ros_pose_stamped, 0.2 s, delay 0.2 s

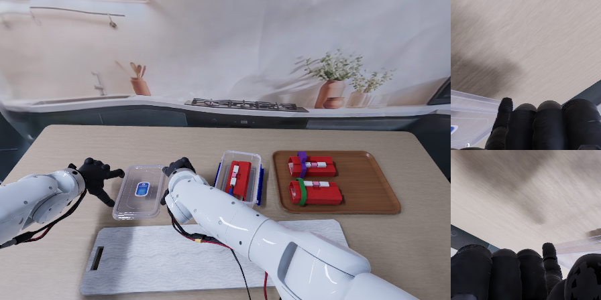R 554 150 35, 1 34 -94, -100 -6 -3, 87, tips -39 -99 209, -31 -210 200, -10 -146 111, 0 -145 100, 18 -139 91. L 545 377 37, 3 -24 -97, 100 -2 4, 87, tips -22 91 211, -12 200 208, -2 137 116, 12 137 103, 26 136 94. Camera 84 -9 698, 69 0 -72, -1 -100 0
right_pose: {position: {x: 0.5535, y: 0.1497, z: 0.0352}, orientation: {x: -0.720, y: 0.673, z: 0.114, w: 0.127}}
right_gripper: {position: 0.0867}
right_thumb: {thumb_x: -0.0387, thumb_y: -0.0993, thumb_z: 0.2085}
right_index: {index_x: -0.0311, index_y: -0.2101, index_z: 0.2004}
right_middle: {middle_x: -0.0101, middle_y: -0.1455, middle_z: 0.1111}
right_ring: {ring_x: 0.0002, ring_y: -0.1452, ring_z: 0.0999}
right_little: {little_x: 0.0178, little_y: -0.1393, little_z: 0.0908}
left_pose: {position: {x: 0.5455, y: 0.3765, z: 0.0369}, orientation: {x: 0.709, y: 0.694, z: -0.075, w: 0.099}}
left_gripper: {position: 0.0866}
left_thumb: {thumb_x: -0.0216, thumb_y: 0.0913, thumb_z: 0.2111}
left_index: {index_x: -0.0121, index_y: 0.1998, index_z: 0.2082}
left_middle: {middle_x: -0.0018, middle_y: 0.1369, middle_z: 0.1158}
left_ring: {ring_x: 0.0121, ring_y: 0.1372, ring_z: 0.1029}
left_little: {little_x: 0.0263, little_y: 0.1357, little_z: 0.0940}

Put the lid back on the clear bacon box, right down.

right_pose: {position: {x: 0.5509, y: 0.1021, z: 0.0573}, orientation: {x: -0.696, y: 0.697, z: 0.108, w: 0.138}}
right_gripper: {position: 0.0895}
right_thumb: {thumb_x: -0.0379, thumb_y: -0.0999, thumb_z: 0.2086}
right_index: {index_x: -0.0306, index_y: -0.2097, index_z: 0.2004}
left_pose: {position: {x: 0.5607, y: 0.3159, z: 0.0603}, orientation: {x: 0.741, y: 0.658, z: -0.082, w: 0.107}}
left_gripper: {position: 0.0888}
left_thumb: {thumb_x: -0.0214, thumb_y: 0.0913, thumb_z: 0.2111}
left_little: {little_x: 0.0262, little_y: 0.1358, little_z: 0.0939}
